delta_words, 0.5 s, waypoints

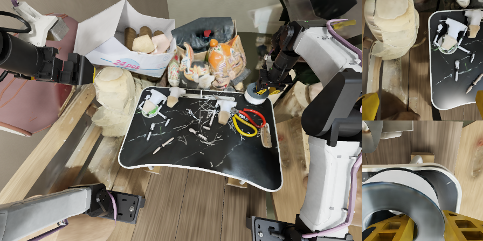R 304 497 388, 0 100 0, 99 0 -15, 26. L -287 240 267, 6 89 46, 99 1 -16, 94. Camera 554, -7 88 48, 100 8 0

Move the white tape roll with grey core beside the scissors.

R left 4 down 27 near 3 tipnear 1 tipleft 1 open 15 L right 0
